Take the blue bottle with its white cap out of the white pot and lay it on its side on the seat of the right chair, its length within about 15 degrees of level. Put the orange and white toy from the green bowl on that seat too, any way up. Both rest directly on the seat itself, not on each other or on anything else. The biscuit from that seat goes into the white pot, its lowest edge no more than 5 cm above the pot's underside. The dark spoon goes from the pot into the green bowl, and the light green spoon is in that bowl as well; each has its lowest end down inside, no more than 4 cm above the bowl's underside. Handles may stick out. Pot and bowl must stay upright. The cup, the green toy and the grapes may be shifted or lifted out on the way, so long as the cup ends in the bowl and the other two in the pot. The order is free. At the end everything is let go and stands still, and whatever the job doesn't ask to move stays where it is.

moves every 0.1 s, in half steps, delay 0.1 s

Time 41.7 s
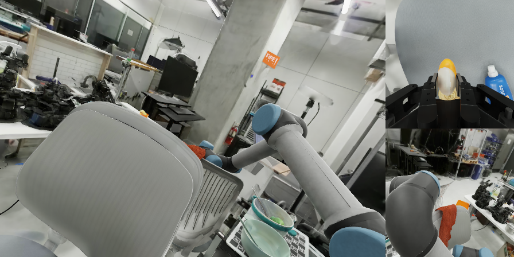C514 R546651487491599490562514577026

R497624501
R498616499
R500602500
R500584500
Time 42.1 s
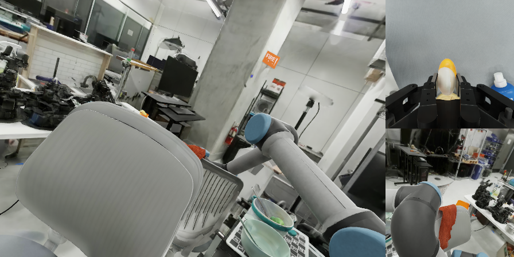C514 R546663488491599490562514577026

R500568500
R500548500
R500532500
R500520500500500500534
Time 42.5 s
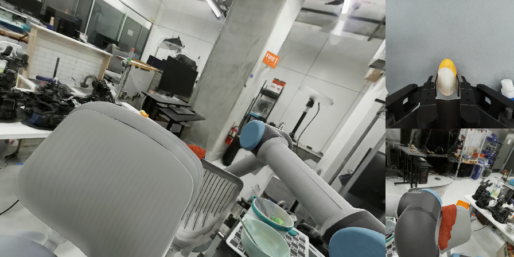C514 R546671488491599490562514577026

R500514500500500500534
R500510500500500500534
R500506500500500500534
R500504500500500500529
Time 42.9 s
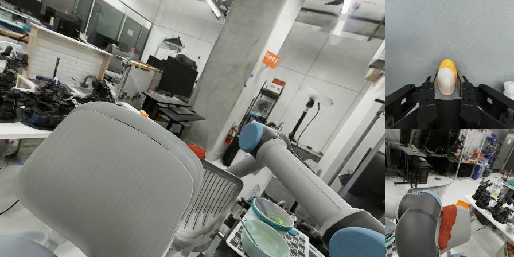C514 R546673488491599490562514577038

R500502500500500500514
hold
hold
hold
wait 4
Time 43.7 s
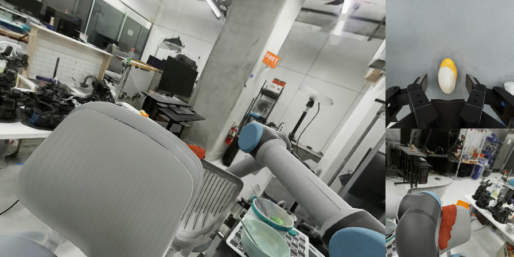C514 R546673488491599490562514577060

hold
hold
hold
hold
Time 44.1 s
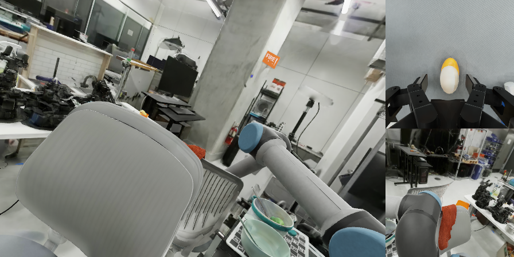C514 R546673488491599490562514577060

R500476500500500500505
R500450500500500500505
R505412498500500500513
R507376499502500501513
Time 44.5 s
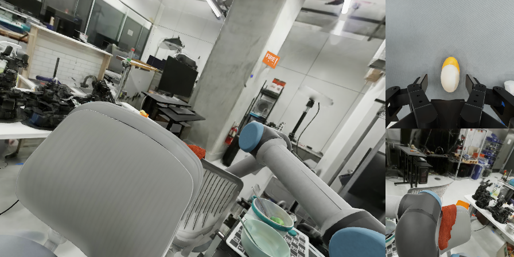C514 R546672487491599489562514577062

R517384493498508495513
R526400488494516488512
R542432478487532476510
R554456471483546467508
